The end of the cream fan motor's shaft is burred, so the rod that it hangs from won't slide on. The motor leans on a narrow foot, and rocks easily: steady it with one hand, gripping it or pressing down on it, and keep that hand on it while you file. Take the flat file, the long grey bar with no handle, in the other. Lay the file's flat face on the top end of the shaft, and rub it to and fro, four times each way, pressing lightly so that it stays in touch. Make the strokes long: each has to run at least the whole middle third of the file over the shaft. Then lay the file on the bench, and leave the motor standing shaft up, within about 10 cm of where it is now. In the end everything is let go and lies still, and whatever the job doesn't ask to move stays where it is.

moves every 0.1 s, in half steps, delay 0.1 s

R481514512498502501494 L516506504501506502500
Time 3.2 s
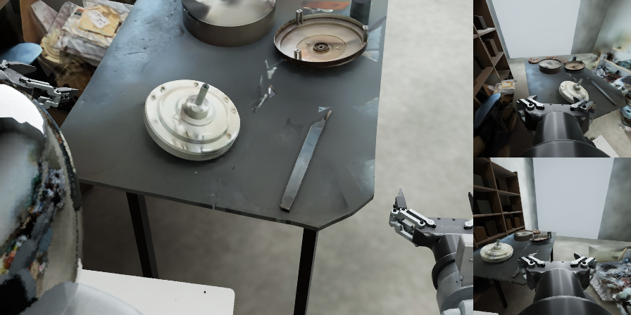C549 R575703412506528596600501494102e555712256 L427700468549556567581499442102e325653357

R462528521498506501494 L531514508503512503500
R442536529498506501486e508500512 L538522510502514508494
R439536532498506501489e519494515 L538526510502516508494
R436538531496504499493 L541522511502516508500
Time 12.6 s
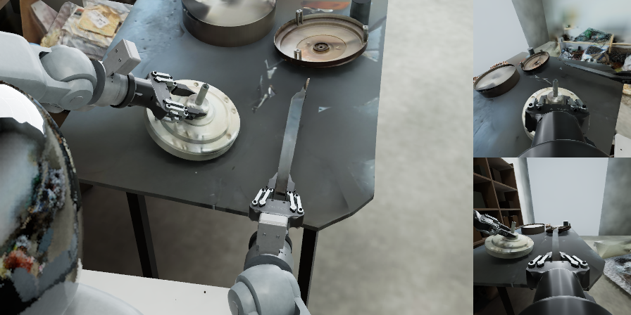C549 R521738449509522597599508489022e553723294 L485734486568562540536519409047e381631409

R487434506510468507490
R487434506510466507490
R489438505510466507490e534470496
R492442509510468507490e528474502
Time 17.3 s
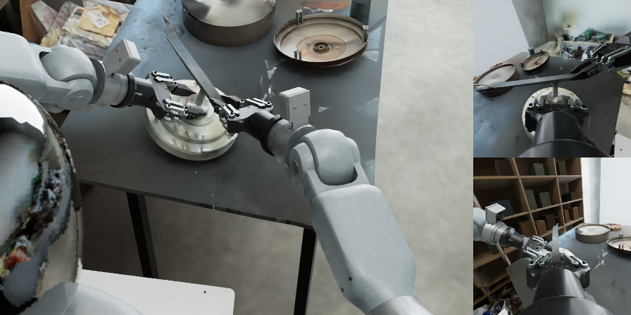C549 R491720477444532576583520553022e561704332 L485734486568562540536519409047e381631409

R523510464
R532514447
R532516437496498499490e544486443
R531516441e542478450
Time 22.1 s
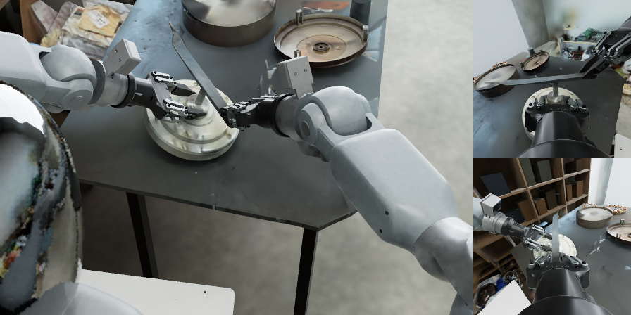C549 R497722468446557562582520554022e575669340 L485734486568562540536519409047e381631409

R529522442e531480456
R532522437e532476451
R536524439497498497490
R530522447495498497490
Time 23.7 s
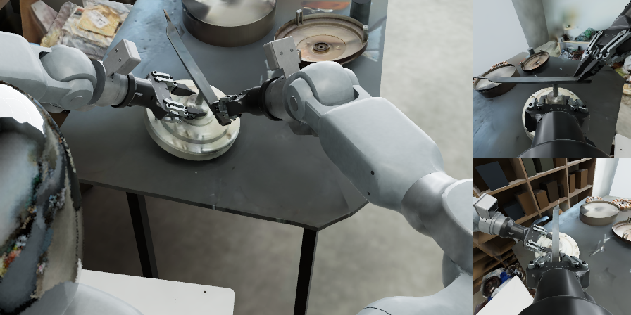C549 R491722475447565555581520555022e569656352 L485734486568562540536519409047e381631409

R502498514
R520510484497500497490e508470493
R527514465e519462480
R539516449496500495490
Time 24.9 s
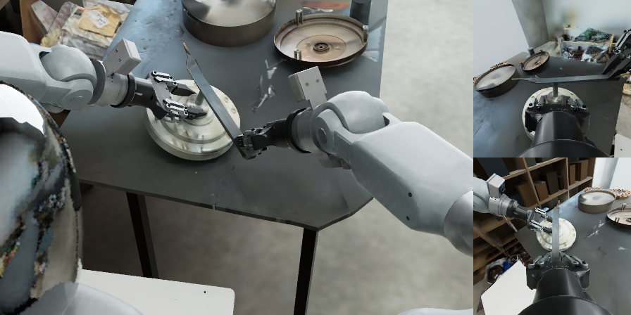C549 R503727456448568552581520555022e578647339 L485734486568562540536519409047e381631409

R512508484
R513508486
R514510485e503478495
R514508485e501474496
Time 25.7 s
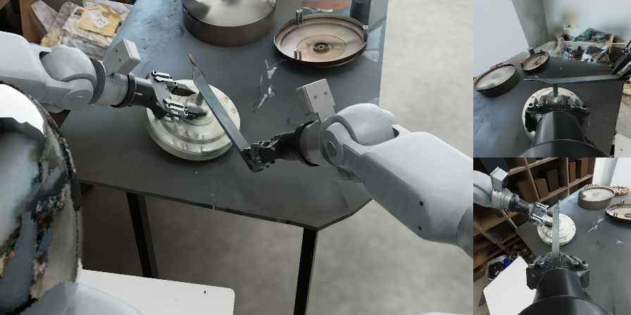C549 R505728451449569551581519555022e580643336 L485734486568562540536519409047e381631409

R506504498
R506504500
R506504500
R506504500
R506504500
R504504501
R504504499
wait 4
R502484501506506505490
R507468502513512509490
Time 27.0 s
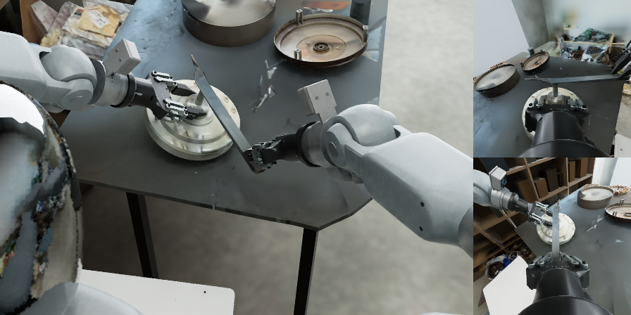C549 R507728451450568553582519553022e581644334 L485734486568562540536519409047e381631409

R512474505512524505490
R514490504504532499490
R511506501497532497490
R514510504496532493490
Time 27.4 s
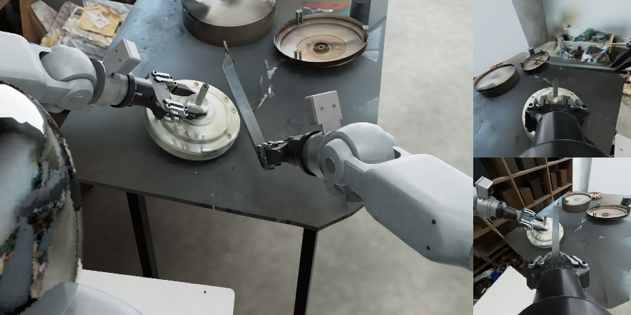C549 R513727452464567565593517534022e583645330 L485734486568562540536519409047e381631409

R516514506496534493490
R512514505494532493490
R514516506494532493490
R515516510494532493490e486524529
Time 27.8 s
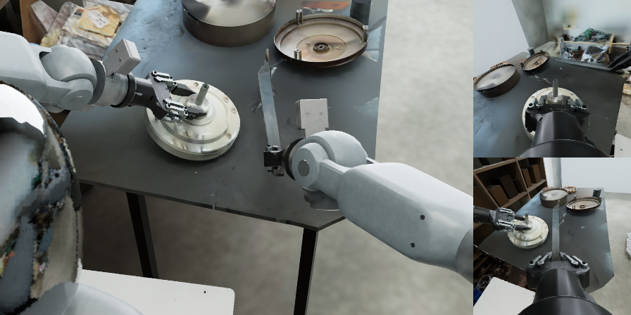C549 R520732453487572568599511507022e581647334 L485734486568562540536519409047e381631409

R517522508494532493490e481528535
R517526508492534494490
R519532509490534493490
R520538513490534493490
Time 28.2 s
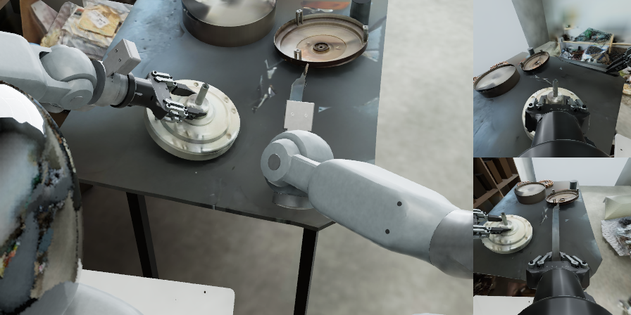C549 R525739453508577563598505481022e577651341 L485734486568562540536519409047e381631409

R515542510491524496490
R507538508493512498490e481534522
R507530508496510499490e487532514
R500524506496508501490
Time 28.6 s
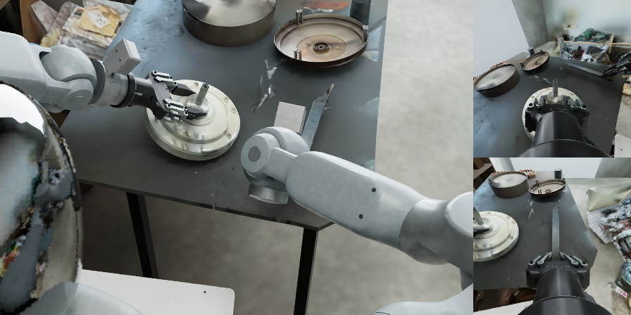C549 R529748454519581556595500468022e572656348 L485734486568562540536519409047e381631409

R500518506496506501490
R500510508
R498508507
R495508506498500501490
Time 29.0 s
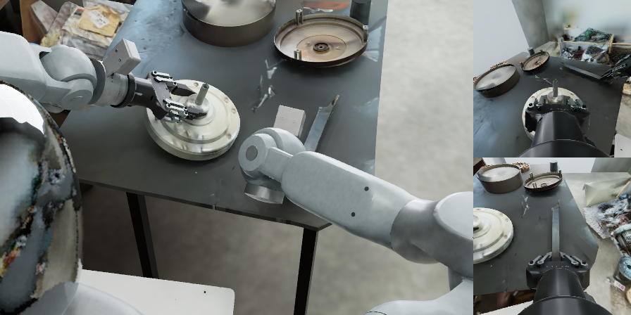C549 R530752454520582553594500465022e570659350 L485734486568562540536519409047e381631409

R493510504
R495510506499500502490
R497510503
R497504503
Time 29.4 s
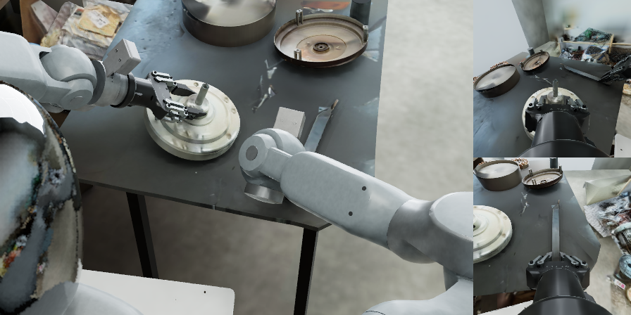C549 R529754454519583552594500465022e570660350 L485734486568562540536519409047e381631409

R497500503
R497500503
R497500503
R497498503
R497498503
R497498503
R496498501
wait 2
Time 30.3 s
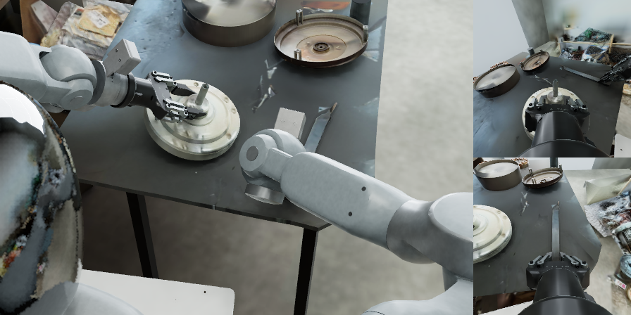C549 R529755455519583552594500465022e569660350 L485734486568562540536519409047e381631409

R498500501498500501530 L500500500500500500535
R498500501498500501530 L500500500500500500535
R500498500500500500525 L500500500500500500530
R502500499500500500508 L501500502500500500512
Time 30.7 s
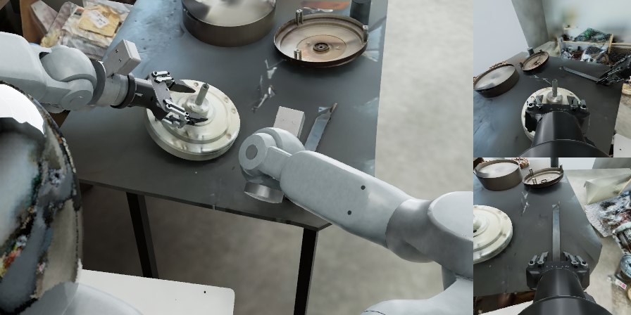C549 R529754455519583552594501465049e569660350 L485735486568562539536519409079e381631409

hold
hold
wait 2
R499490498 L493492496
R498478494 L483484490
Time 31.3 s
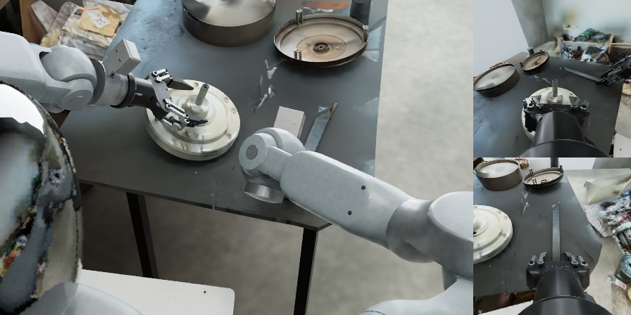C549 R529754455519583552594500465050e570659350 L485734486568562539536519409081e379631409

R496458493 L470472484
R493448492 L464468477
R490436488 L463458473
R487432483 L463454473
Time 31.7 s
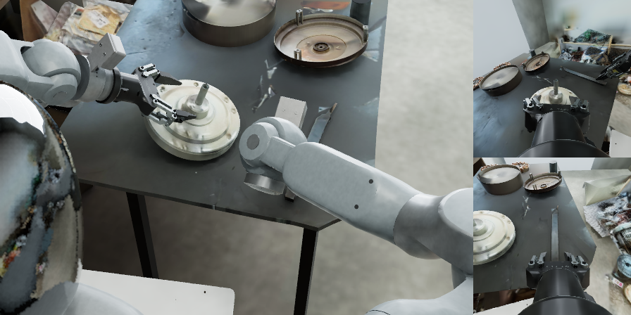C549 R529745452519584551593500464050e572655348 L478727483568562540536519409081e372626404

R486426481e514484483 L468444476
R485422477e515486481 L470438477
R486436479 L478446481
R485448486 L483460484
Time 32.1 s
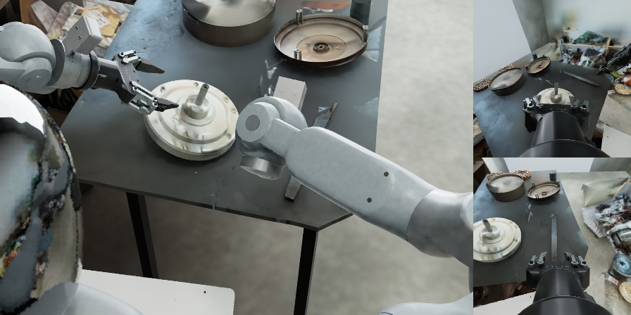C549 R527730448519583552594500465050e574652345 L472715479568561540536519409081e364621398

R491474492 L490484488
R496490499 L496494495
L499502496
hold
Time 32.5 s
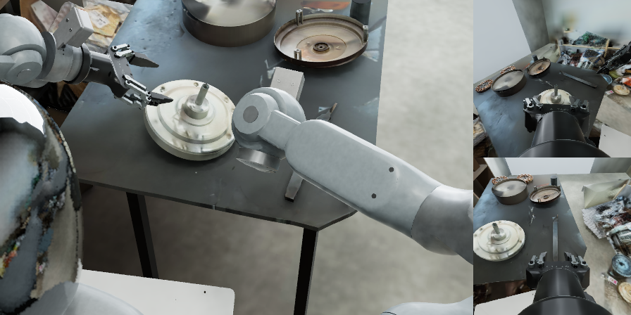C549 R526727447519583552594501465050e575650344 L471713478568562539536519409081e362620396

hold
hold
hold
hold
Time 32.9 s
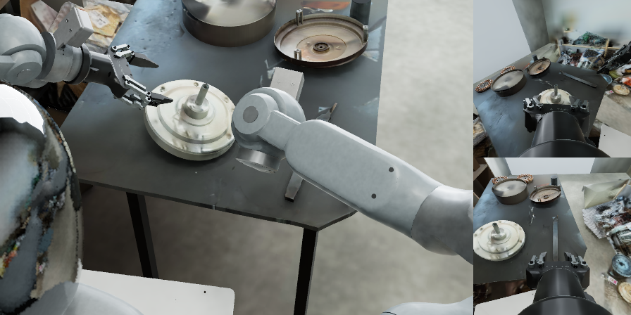C549 R526727447519583552594501465050e575650344 L471713478568562539536519409081e362620396

hold
hold
hold
hold
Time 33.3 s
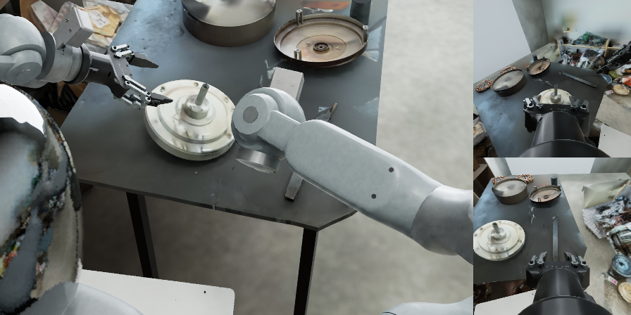C549 R526727447519583552594501465050e575650344 L471713478568562539536519409081e362620396

hold
hold
hold
hold
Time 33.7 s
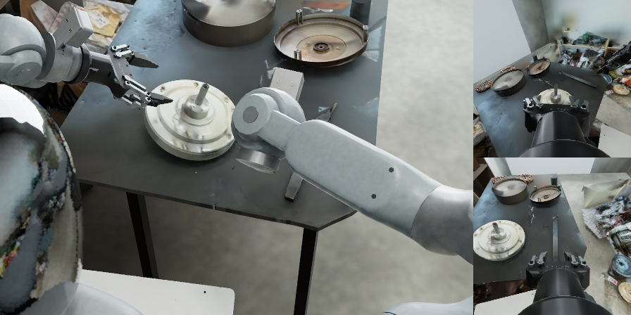C549 R526727447519583552594501465050e575650344 L471713478568562539536519409081e362620396

done
